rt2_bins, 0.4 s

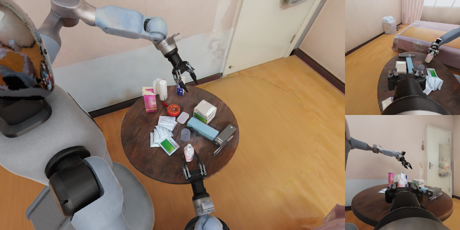R 362 -217 84, 50 85 13, 86 -51 -1, 45. L 574 -15 185, 7 -70 -71, -99 -10 0, 70. Camera 54 -456 870, 40 44 -80, 74 -67 -1

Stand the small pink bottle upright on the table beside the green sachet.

0 128 127 118 128 128 128 164 128 128 128 128 128 128 81
